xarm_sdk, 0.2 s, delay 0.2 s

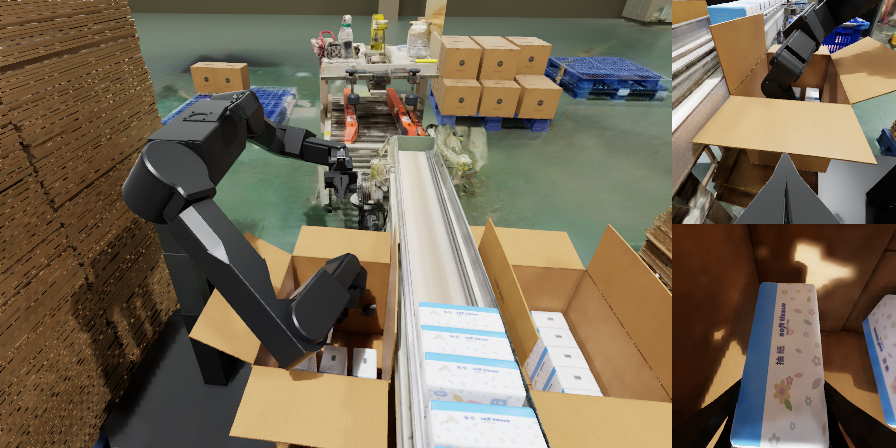R 272 -69 141, -49 14 -86, -4 -99 -14, 56. L 296 171 360, 13 -96 -26, -99 -13 0, 0. Camera 386 -788 933, -9 82 -56, 99 11 0
right.set_servo_cartesian([271.7, -69.4, 141.3, -170.6, 29.7, 2.3])
right.set_gripper_position(476)
left.set_servo_cartesian([296.0, 171.0, 360.5, -179.5, -75.2, -82.9])
left.set_gripper_position(0)

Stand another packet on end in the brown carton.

right.set_servo_cartesian([261.4, -69.8, 135.9, -170.6, 30.9, 2.7])
right.set_gripper_position(137)
left.set_servo_cartesian([296.0, 171.0, 360.5, -179.6, -75.2, -82.9])
